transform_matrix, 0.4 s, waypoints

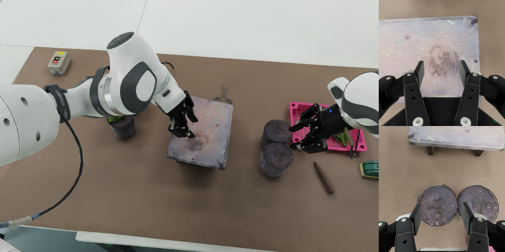R 414 -252 189, 5 52 -85, 100 -8 1, 56. L 433 42 175, -5 -46 -89, -99 10 1, 56. Camera -10 5 864, 54 6 -84, 9 -100 -1
right matrix: 0.065 0.997 0.049 0.414 0.848 -0.081 0.523 -0.252 0.525 0.007 -0.851 0.189; gripper: 0.056
left matrix: -0.088 -0.995 -0.053 0.433 -0.882 0.103 -0.459 0.042 0.463 0.006 -0.887 0.175; gripper: 0.056

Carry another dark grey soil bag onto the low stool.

right matrix: 0.075 0.996 0.045 0.396 0.864 -0.087 0.496 -0.303 0.498 0.002 -0.867 0.148
left matrix: -0.076 -0.996 -0.045 0.427 -0.864 0.088 -0.495 -0.007 0.497 0.001 -0.868 0.168
